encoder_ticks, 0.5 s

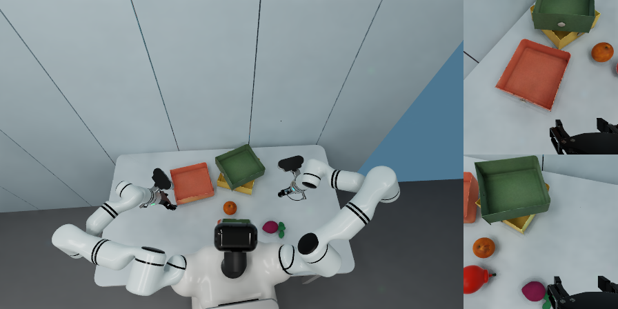R joints 65 35 -156 -118 86 51 52, 315 -265 252, 24 4 -97, 18 -98 0, 62. L joints -23 -59 111 108 103 67 -164, 338 257 207, 26 -22 -94, -81 -59 -8, 62. Camera -153 10 1371, 52 -3 -85, -8 -100 -1
2790,2451,269,700,3032,2632,2641,62,1788,1379,3313,3276,3215,2805,182,62

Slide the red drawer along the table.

2790,2451,269,700,3032,2632,2641,62,1701,1339,3385,3196,3243,2817,420,62
